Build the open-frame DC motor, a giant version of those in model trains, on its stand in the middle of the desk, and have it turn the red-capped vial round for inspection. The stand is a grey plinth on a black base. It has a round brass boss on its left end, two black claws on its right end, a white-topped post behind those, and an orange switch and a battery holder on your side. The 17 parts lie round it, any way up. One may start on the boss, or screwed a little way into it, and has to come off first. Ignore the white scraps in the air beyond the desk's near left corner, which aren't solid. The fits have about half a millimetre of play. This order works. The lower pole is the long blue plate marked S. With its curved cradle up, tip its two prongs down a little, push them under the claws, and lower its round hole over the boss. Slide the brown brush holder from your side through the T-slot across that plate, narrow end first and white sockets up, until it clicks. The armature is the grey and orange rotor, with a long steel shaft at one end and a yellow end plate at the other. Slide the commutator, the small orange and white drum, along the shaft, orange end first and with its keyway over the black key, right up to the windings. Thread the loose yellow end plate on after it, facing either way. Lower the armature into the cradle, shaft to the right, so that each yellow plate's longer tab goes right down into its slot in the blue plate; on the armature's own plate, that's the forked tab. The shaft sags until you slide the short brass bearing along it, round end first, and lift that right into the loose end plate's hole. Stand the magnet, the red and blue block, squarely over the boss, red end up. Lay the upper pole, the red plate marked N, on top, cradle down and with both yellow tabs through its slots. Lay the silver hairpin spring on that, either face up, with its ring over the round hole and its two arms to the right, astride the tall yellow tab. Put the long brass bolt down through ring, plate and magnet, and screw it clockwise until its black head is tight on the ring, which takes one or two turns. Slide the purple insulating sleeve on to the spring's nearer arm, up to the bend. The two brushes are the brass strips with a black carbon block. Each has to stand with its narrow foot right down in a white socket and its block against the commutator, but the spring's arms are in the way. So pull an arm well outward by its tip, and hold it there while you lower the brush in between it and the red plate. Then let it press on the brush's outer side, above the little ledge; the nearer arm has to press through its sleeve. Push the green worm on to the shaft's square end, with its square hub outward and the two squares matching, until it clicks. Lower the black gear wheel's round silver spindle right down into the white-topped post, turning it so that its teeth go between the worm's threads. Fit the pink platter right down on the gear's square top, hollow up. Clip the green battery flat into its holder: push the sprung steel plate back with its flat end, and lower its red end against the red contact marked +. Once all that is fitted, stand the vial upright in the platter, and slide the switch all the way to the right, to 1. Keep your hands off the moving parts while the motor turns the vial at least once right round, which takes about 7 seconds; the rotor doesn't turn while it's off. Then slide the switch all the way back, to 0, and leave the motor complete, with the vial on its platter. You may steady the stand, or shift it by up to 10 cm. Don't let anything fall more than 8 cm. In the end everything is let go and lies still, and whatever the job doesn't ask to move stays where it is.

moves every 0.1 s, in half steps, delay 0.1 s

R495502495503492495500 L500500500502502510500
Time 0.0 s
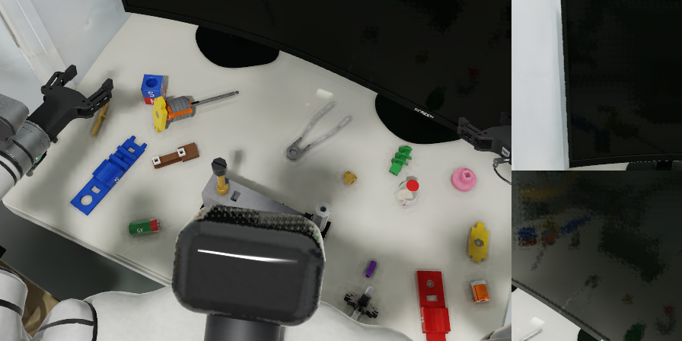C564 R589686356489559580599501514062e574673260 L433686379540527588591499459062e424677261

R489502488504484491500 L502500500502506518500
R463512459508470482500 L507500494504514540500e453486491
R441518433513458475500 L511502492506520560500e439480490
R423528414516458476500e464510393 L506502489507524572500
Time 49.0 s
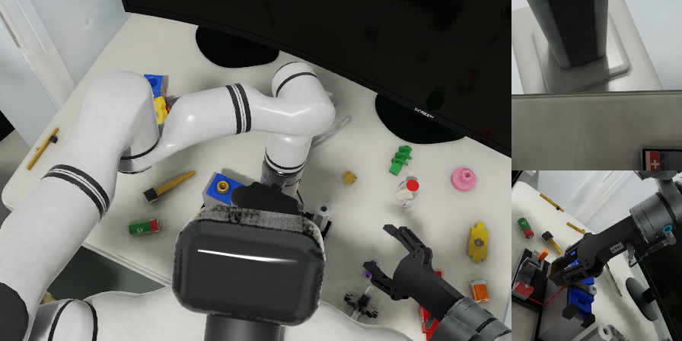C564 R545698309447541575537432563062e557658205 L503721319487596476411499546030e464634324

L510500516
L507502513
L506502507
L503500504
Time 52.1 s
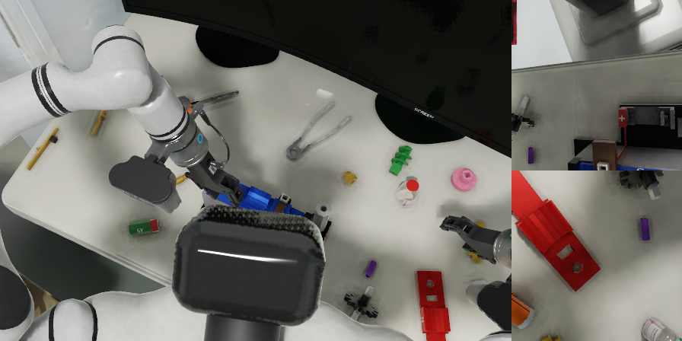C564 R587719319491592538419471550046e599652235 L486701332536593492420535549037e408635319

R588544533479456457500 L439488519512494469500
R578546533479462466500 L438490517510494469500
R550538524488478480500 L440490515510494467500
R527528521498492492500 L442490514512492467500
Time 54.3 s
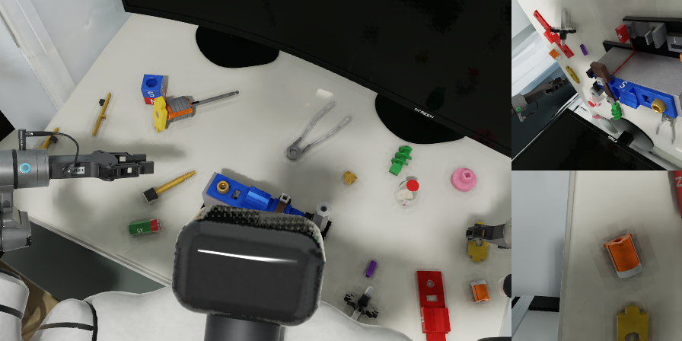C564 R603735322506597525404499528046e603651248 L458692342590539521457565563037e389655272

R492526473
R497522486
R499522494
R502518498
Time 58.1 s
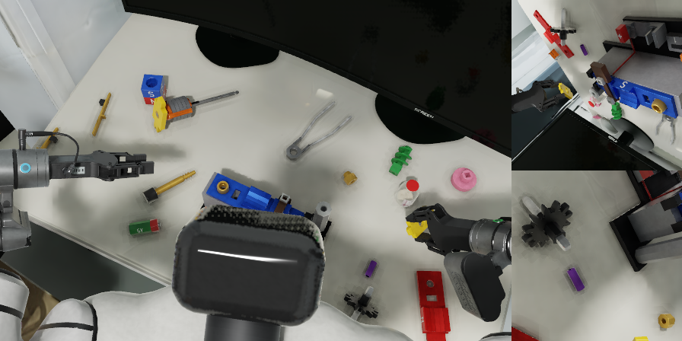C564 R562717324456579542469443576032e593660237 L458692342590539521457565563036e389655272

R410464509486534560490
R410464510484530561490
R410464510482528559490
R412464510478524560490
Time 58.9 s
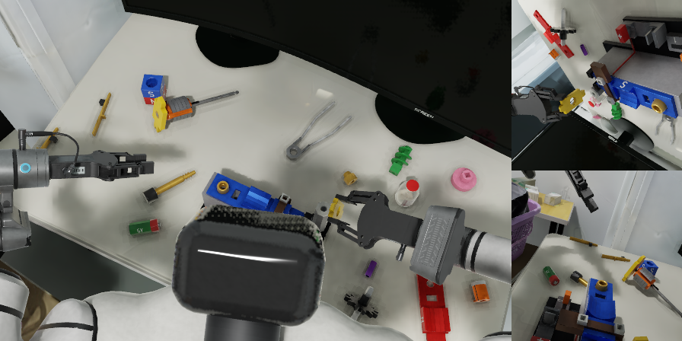C564 R527704327420539546541480589032e577671238 L458692341590539521457565563036e389655272

R418486509474508552490
R442502508486504530490
R466514505496500509490
R486512503
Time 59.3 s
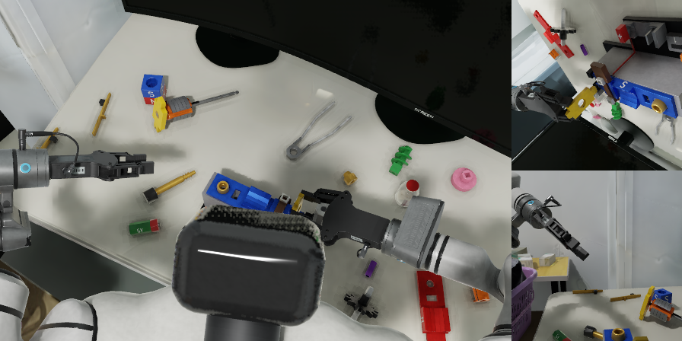C564 R515704328414525545546500589032e571674241 L458692341590539521457565563036e389655272

R494502501e508498498
Re509496496
hold
hold
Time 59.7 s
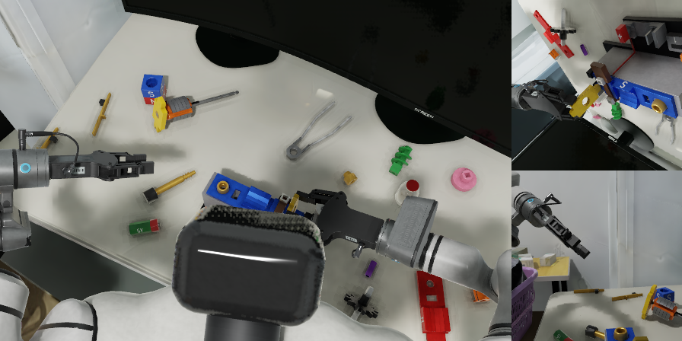C564 R514705328414525545546501589032e571674241 L458692341590539521457565563036e389655272

hold
R500508500502500500490
R502516500
R500514500
R498508500
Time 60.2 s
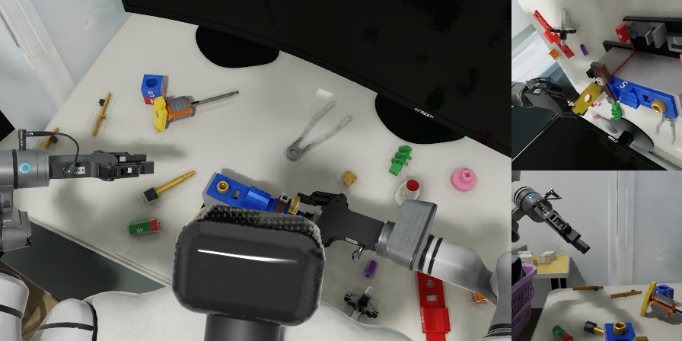C564 R515707328414525545546500589032e572674241 L458692341590539521457565563036e389655272

R498508500e518494496
R498510500e520492498
R504512501
R502512502
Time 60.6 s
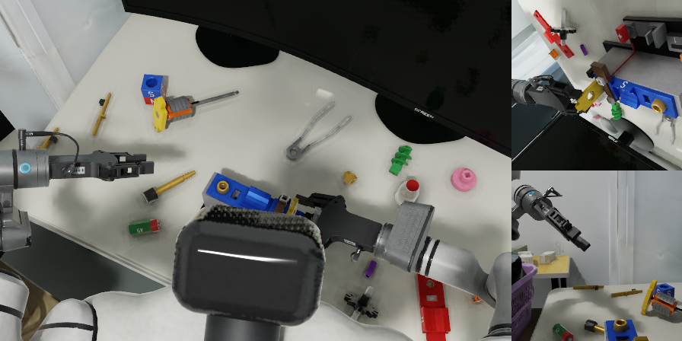C564 R514709328414525545546500589032e573673241 L458692341590539521457565563036e389655272

R500512500
R500512500
R500508500e512496498
R500504500e512494498
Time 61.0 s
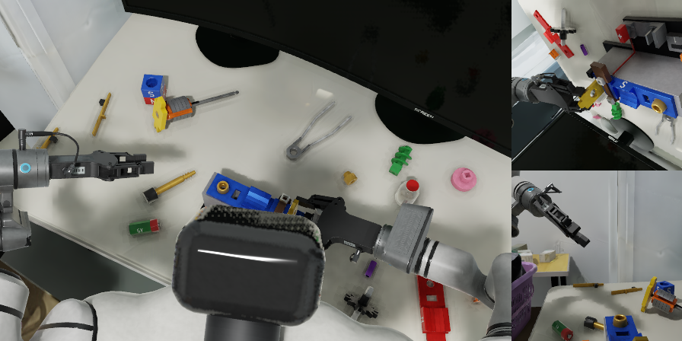C564 R514710328414524545546500589032e574673242 L458692341590539521457565563036e389655272

R502504500
hold
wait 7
R500502500502500498514
R500502500502500498507
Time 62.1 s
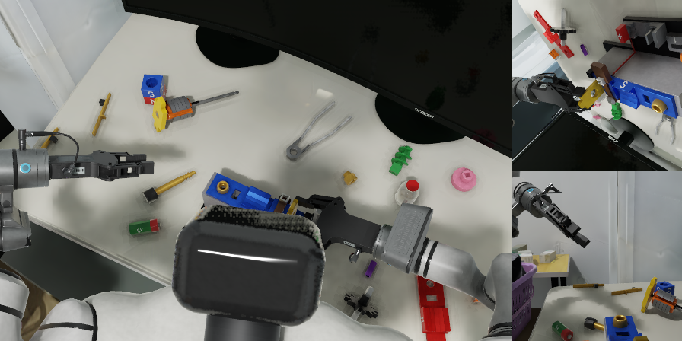C564 R514710328414525545546499589032e575673242 L458692341590539521457565563036e389655272

R502502500500500498505
R498492500
R496492501
R498494500
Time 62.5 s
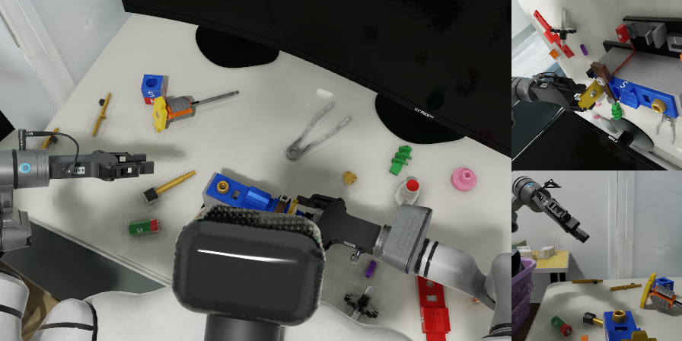C564 R515711328415526545546499589038e575673242 L458692341590539521457565563036e389655272

hold
hold
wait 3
R513496493
R528492486
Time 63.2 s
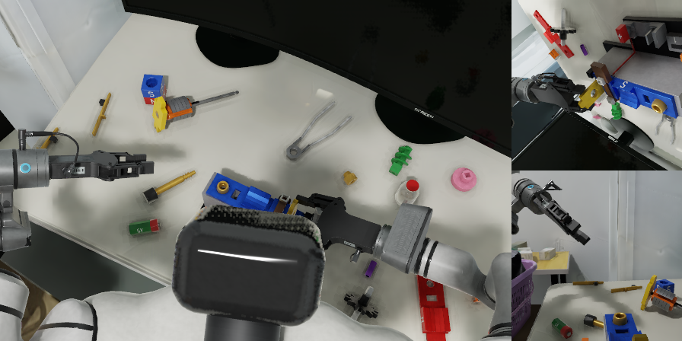C564 R515710328414525544546499589038e576672241 L458692341590539521457565563036e389655272

R565496468496504499500
R593500454491504496500
R616514447470514486500
R624524446454522477500
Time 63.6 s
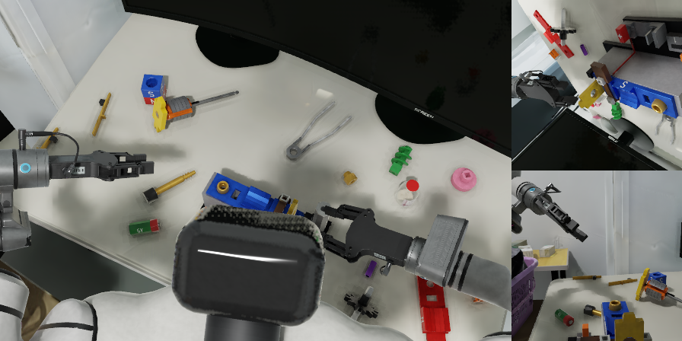C564 R531710320417532545550507586038e583667235 L458692341590539521457565563036e389655272

R629534443451526469500
R629536443451528469500
R627536443453532471500
R625534443455534471500e525448462
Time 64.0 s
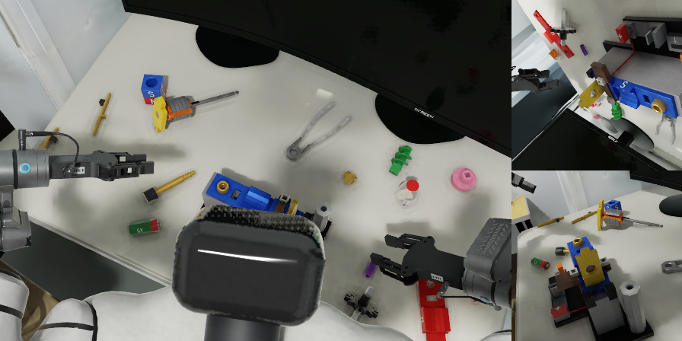C564 R556716309436563544570525567038e592655224 L458692341590539521457565563036e389655272

R623534444457536470500e518456468
R621534444459538470500
R622536446462540467500
R622536448466542466500
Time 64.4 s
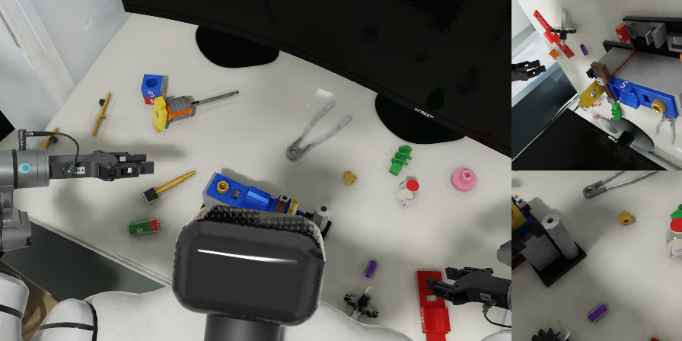C564 R581723299463586536590524536038e596646219 L458692341590539521457565563036e389655272

R611538453471538469500
R601542456476536472500
R566538474489520484500e492514502
R534532489497504495500e490520502
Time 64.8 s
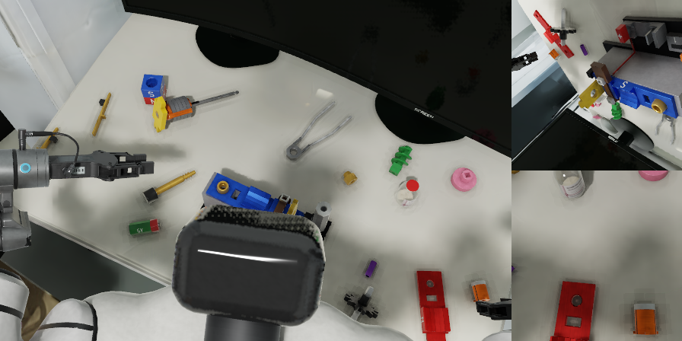C564 R600730290487595527599511510038e597643218 L458692341590539521457565563036e389655272

R510520498
R502506502
hold
hold
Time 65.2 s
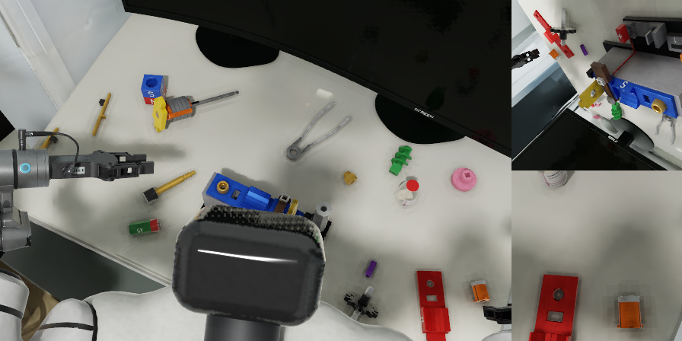C564 R601733290487596526599511510038e596646219 L458692341590539521457565563036e389655272

hold
R496512519
R494520538502502498500
R494512530
R495512526
R495518526
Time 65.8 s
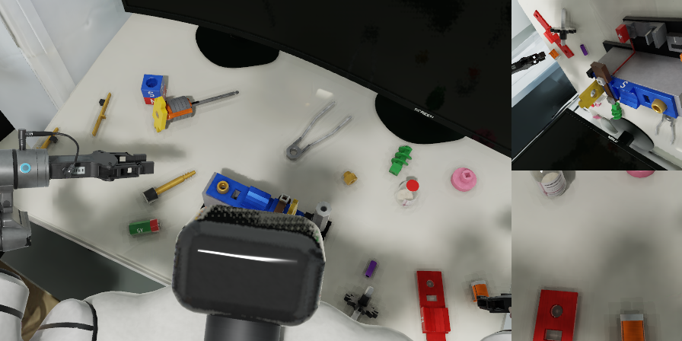C564 R601736295488596527599510509038e597649223 L458692341590539521457565563036e389655272

R493514526
R495516517
R498518511
R497516507
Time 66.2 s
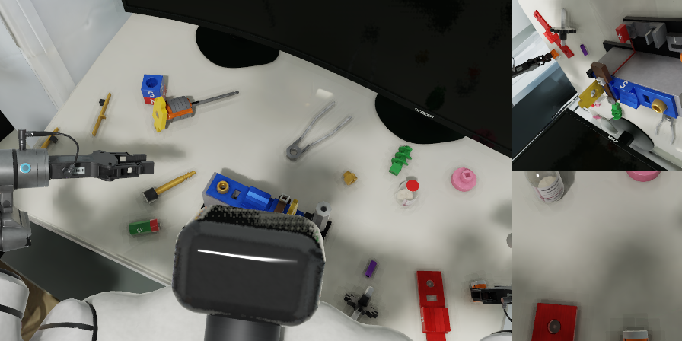C564 R600739299488595527599510509038e597651226 L458692341590539521457565563036e389655272

R497510505
R499510504
R499510504
R499512504
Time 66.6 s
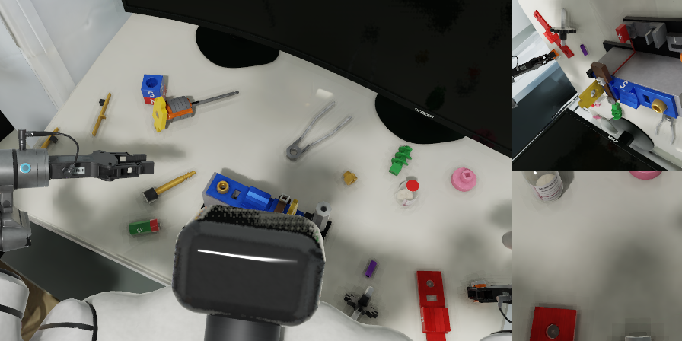C564 R599741300488595527599510509038e596652227 L458692341590539521457565563036e389655272

R497512505
R498510502
R498506500
hold
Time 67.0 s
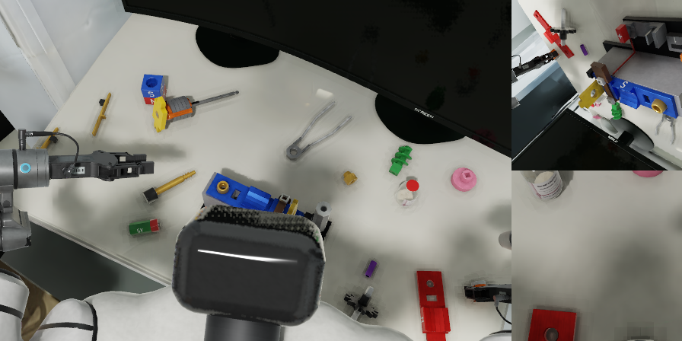C564 R599743301488595527599510509038e596653228 L458692341590539521457565563036e389655272

hold
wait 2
R500500500500500500462
R500500500500502500462
R500500500500502500475
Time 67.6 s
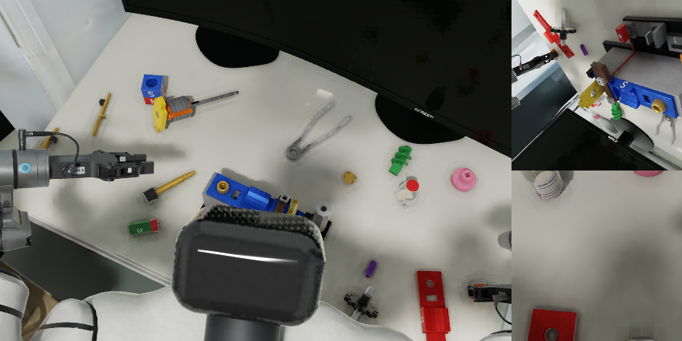C564 R599743301488595527599510508024e596654228 L458692341590539521457565563036e389655272

R500500500500500500477
R500500500500500500477
R500500500500500500477
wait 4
L498502502490494500500
L498502502482490500500
L496508511464482503500
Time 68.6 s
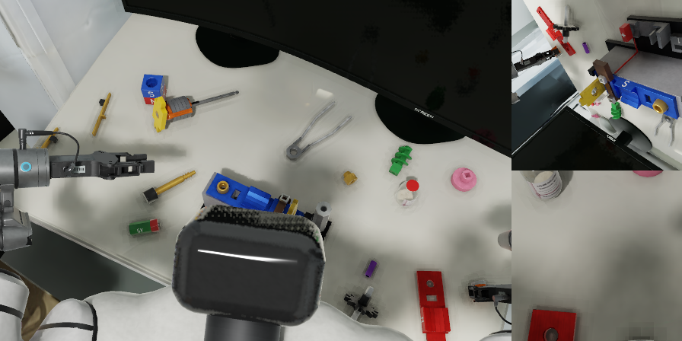C564 R599743301488595527599510509024e596654228 L458691342589539522456570557036e388654272

L494514520448472505500
L492518532442466506504
L490522539438462505500
L489522547438458505506
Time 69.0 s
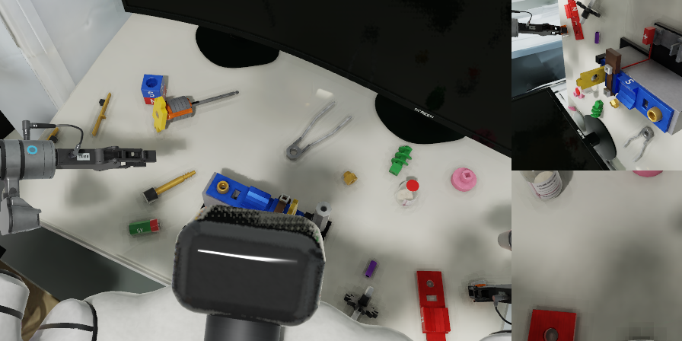C564 R599743301488595527599510509024e596654228 L457696347583551523446584508039e386650276

L490524551440456506500
L489526553442454506505
L487524556444452506500
L485526556446450505505
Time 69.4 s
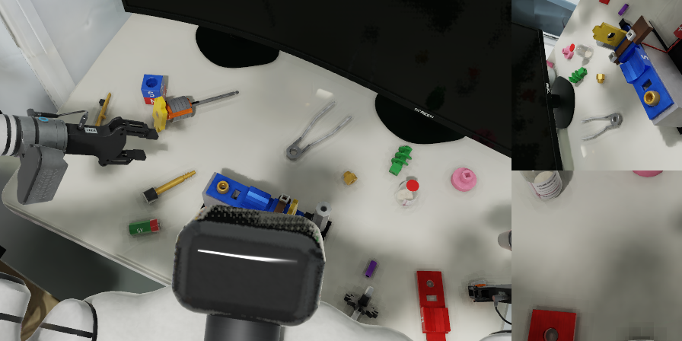C564 R599743301488595527599510509024e596654228 L455702357573564523452573450045e384644285

L488524560448448505500e512480559
L488526560450444504505e518484558
L492528559452444504500
L490530559454442503500
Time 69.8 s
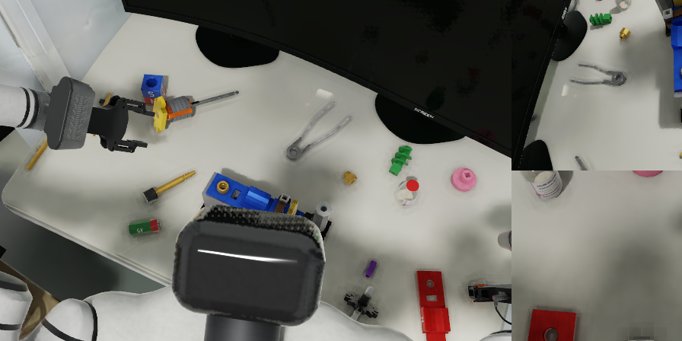C564 R599743301488595527599510509024e596654228 L452708368562575523482543411050e388640297

L491526563456440503500
L492530561460438504500
L498532560460436504500
L501536555468446503500
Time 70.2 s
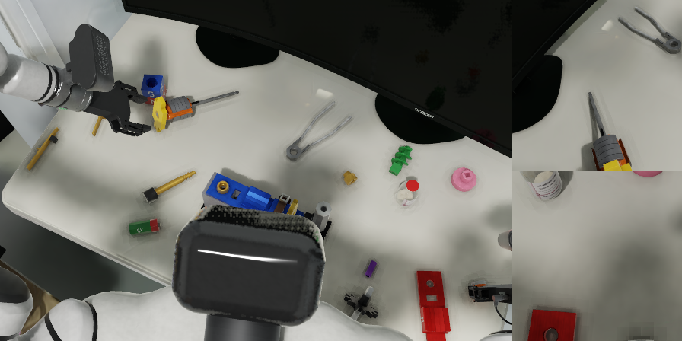C564 R599743301488595527599510509024e596654228 L449715380548584524528511405050e395637309

L506538550476454501500
L510536531486476501500
L514526518
L509514506
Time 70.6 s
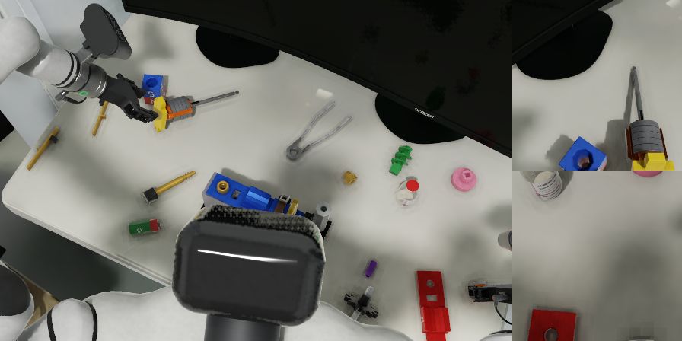C564 R599743301488595527599510509024e596654228 L450722387543587523546501411050e403637316

L504506501
hold
hold
hold
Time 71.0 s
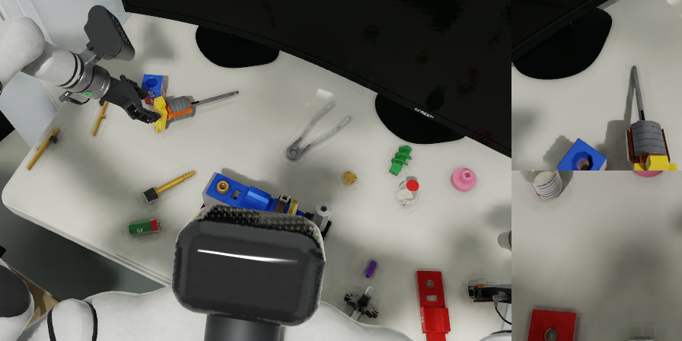C564 R599743301488595527599510509024e596654228 L450723387543587523546501411050e406638318

L509510504
L514520507
L515520505
L511518504
L509516504
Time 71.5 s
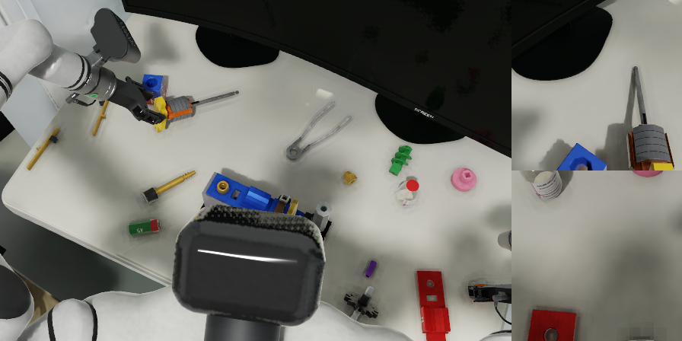C564 R599743301488595527599510509024e596654228 L452727389543587523546501411050e408640319

L509514502
L509512502
L507514503
L507514503
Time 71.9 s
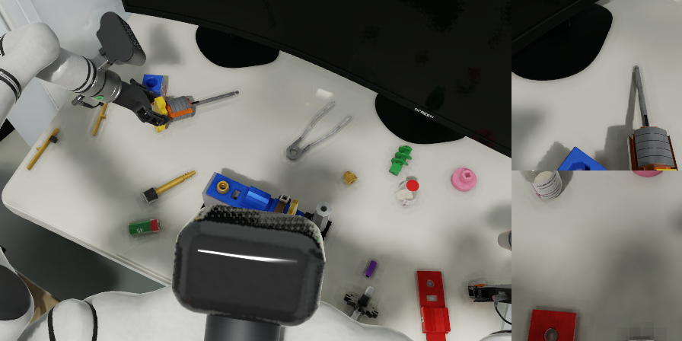C564 R599743301488595527599510509024e596654228 L454729389543587523546501411050e411641319

L507510503
L505504503
hold
hold
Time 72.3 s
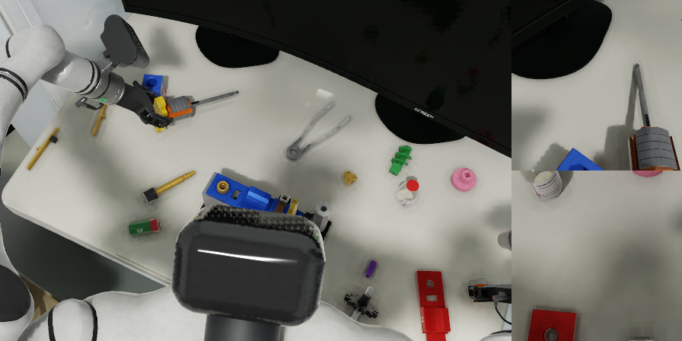C564 R599743301488595527599510509024e596654228 L454731389543587523546501411050e412642320

hold
L500498502500500500460
L500498500500500500460
L500500500500500500460
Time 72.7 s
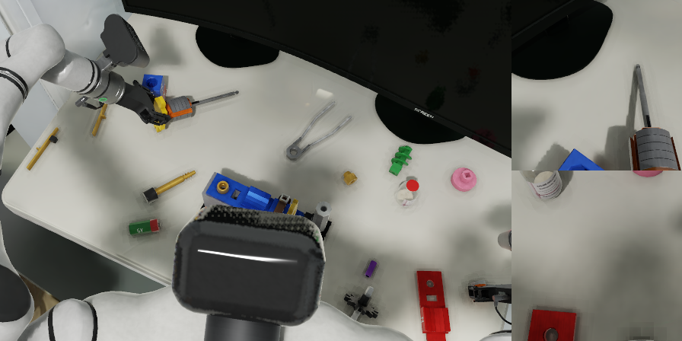C564 R599743301488595527599510509024e596654228 L455731389543587523546501411040e413642320

L500500500500500500460
L498500500500500500460
hold
hold
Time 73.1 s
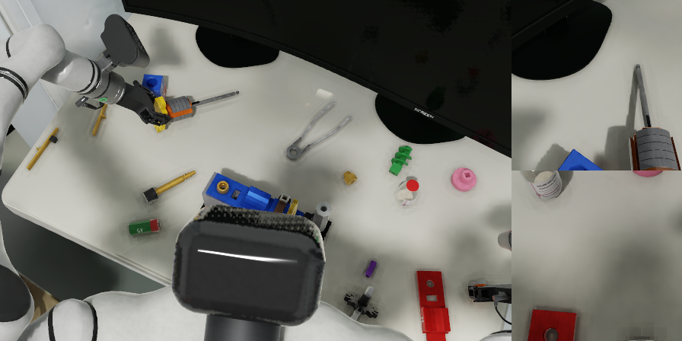C564 R599743301488595527599510509024e596653228 L455731389543587523546501411040e412641320

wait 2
R500484500 L500484500
R500470500 L500468500
R491446508501484494490 L508448490500502500490
R480432514501470487490 L515436474500504500490
